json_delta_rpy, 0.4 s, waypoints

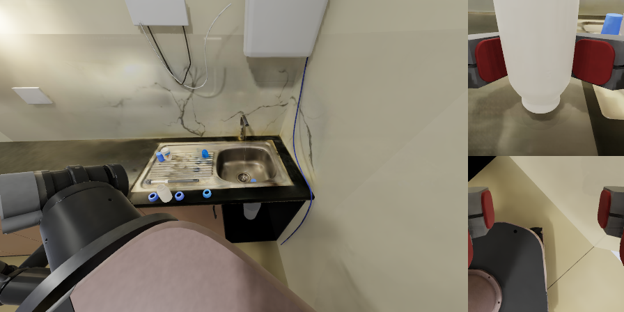R 221 -259 -270, 41 -3 -91, -9 -100 -1, 106. L 36 815 72, 72 67 -18, 68 -73 -2, 17. Base. Head 35 42. Camera 63 43 645, 61 43 -67, 58 -81 0

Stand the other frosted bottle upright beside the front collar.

{"right": {"position": {"x": 0.2, "y": 0.1, "z": 0.2}}, "left": {"position": {"x": -0.4, "y": -0.5, "z": 26.4}, "rotation": {"roll": 0.1, "pitch": 0.1, "yaw": 0.0}, "grip": 0.02}}
